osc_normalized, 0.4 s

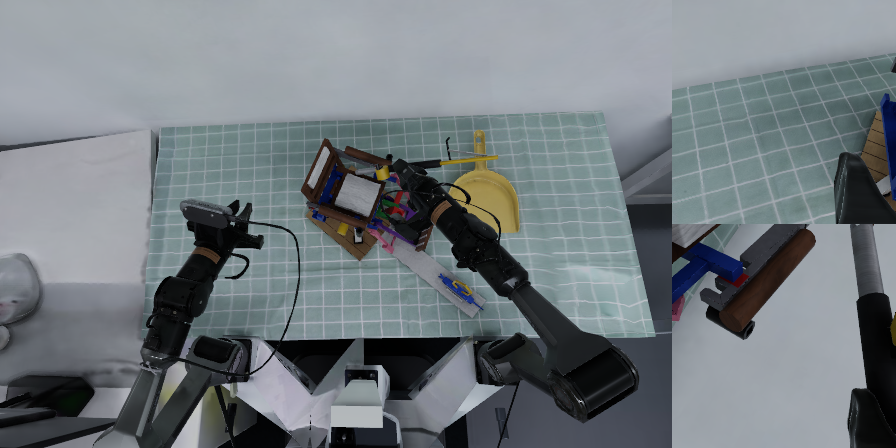R 359 -90 283, 80 48 -35, 9 49 87, 15. L 274 226 300, 84 -23 -49, -26 -97 0, 19. Camera 0 -11 1062, 30 6 -95, 1 -100 -6

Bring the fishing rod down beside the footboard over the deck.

[-0.072, -0.297, -0.168, 0.050, 0.287, -0.345, 1.00, 0.000, 0.000, 0.000, 0.000, 0.000, 0.000, 0.60]
